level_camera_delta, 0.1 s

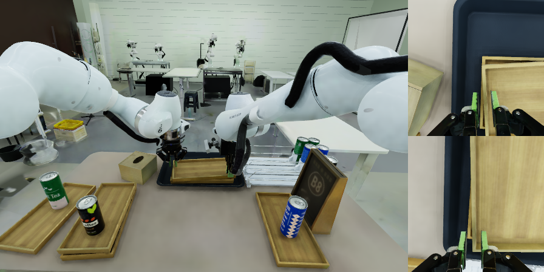R 124 501 660, -1 100 -1, -12 1 99, 21. L -132 499 716, -3 98 20, 99 0 12, 22. Camera 558, 1 44 90, 100 -2 0

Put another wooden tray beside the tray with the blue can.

R501511501501500499479 L501512501500500500478
